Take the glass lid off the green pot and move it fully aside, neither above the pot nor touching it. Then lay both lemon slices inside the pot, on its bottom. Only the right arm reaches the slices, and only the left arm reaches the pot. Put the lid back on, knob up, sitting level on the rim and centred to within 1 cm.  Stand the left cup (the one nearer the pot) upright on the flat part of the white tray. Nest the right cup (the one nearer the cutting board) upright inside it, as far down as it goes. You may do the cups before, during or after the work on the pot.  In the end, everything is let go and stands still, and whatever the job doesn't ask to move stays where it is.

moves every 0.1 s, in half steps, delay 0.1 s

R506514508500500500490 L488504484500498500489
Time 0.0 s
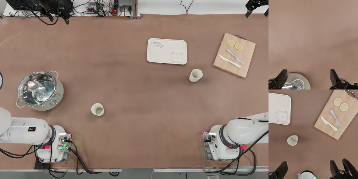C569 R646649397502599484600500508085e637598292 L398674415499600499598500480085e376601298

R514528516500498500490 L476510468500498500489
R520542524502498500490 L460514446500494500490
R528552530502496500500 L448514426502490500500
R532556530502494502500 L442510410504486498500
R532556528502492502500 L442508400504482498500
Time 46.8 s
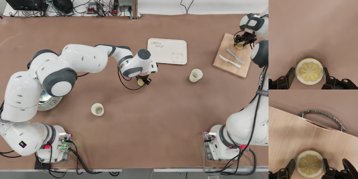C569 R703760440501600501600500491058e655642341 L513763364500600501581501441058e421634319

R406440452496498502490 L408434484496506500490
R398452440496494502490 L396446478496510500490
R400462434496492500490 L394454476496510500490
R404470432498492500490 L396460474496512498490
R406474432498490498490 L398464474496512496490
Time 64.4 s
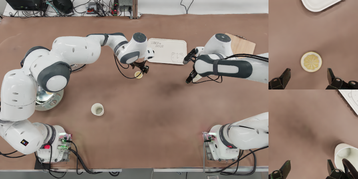C569 R589733355489599488564517575074e632596275 L508752380500600500586500449074e417633322

L494492496
L494494494
L494494494
L494494494
L494494494
L494496494
L494498494
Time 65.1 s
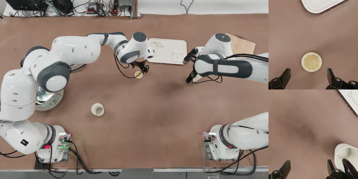C569 R589733355489599488564517575074e632596275 L508751380500600500586500449074e416633322

L496500494
L496502496
hold
hold
hold
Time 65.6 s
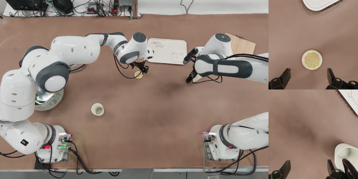C569 R589733355489599488564517575074e632596275 L507751379500600500586500449074e416632321

L502500504
L502500504
L506514502
L508530502
L510546502
L512558502
L512554506
L514554508
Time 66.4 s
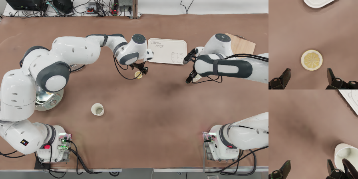C569 R589733355489599488564517575074e632596275 L507754378500600499586500449074e416633322

L514550508
L516546510
L516536510
L516534512
L516534512
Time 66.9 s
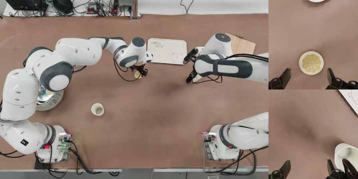C569 R589733355489599488564517575074e632596275 L506760378500600499586499449074e417636323

L516534512
L518534512
L518534512
L518534512
L518530512
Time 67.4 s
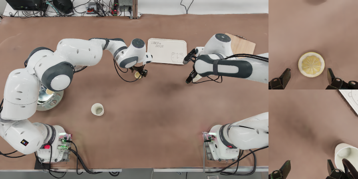C569 R589733355489599488564517575074e632596275 L506763378500600498586499449074e418637324

L518524512
L518520514
L518518514
L518518514
L518518514
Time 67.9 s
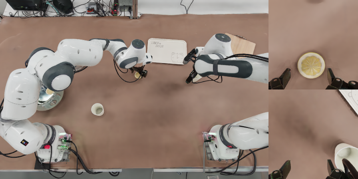C569 R589733355489599488564517575074e632596275 L506764378500600499586499449074e418638324

L518516512
L516514508
L510508506
L504502504
L498496502
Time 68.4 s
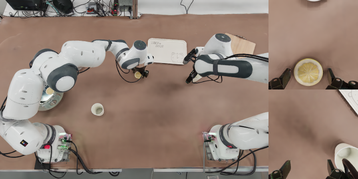C569 R589733355489599488564517575074e632596275 L509767379500600500586500449074e420641325

L496494500
L494494498
L494496496
L494496496
L494496496
L494496496
L494496496
L494496496
L494496496
L494496496
L494496496
L494496496
L494496496
L496498498
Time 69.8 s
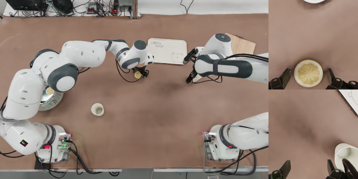C569 R589733355489599488564517575074e632596275 L509767380500600500586500449074e420641325

hold
hold
hold
hold
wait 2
L502500500500500500460
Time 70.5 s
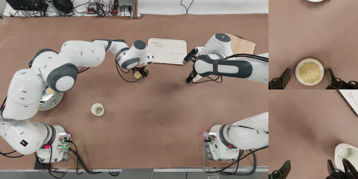C569 R589733355489599488564517575074e632596275 L508766379500600500586500449074e420641324

L502500500500500500460
L502500500500500500460
L502500500500500500471
L502502498500500500471
L502502498500500500471
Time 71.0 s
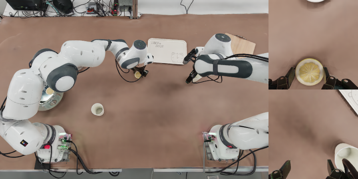C569 R589733355489599488564517575074e632596275 L508766380500600500586500449059e420641324

hold
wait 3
R482498494500500498462 L498482500
R462496488500500498462 L496462500
R438494480500500500463 L474442498
R422494476500500500479 L454426494
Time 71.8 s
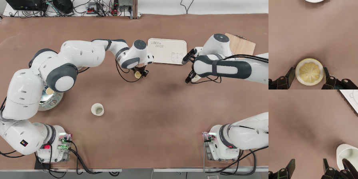C569 R586733354490599488564516575042e631596275 L508764379500600500586500449059e419638324

R412494474500500500494 L428428490500502500490
R408494474 L410434484498504500490
R408496476 L398446478498508500490
R408498478 L398456476498510498490
R406500478 L400464476498512496490
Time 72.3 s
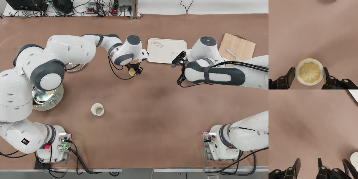C569 R571730349491599489564514576036e629596274 L496754379498600501585502448059e412628321

R406500478 L404466474498512494490
R404502478496502504500 L406466474498512494490
R404502478496502504500 L408464474498512494490
R404502478496502504500 L410462476498512492490
R404502478 L412462476496512492490
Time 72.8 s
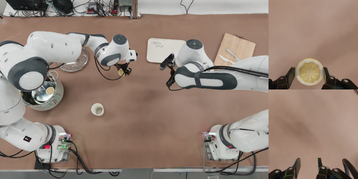C569 R555729344491599489564514576036e625596276 L478750376496600501581504441059e401617316

R402500480 L412460476498512492490
R404500480 L412460478498510492490
R404502480 L414460478498510492490
R406502482 L414460478498510492490
R408504482 L416458480500510492490
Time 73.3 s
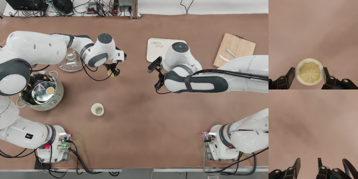C569 R537727338489599488564516575036e621597280 L460745373496600500576503435059e393609309

R410506484 L416458482500510490490
R412508486 L416458482502510490490
R412510488 L416458484502510490490
R410510488 L416456484502510492490
R410512488 L418456486504510492490
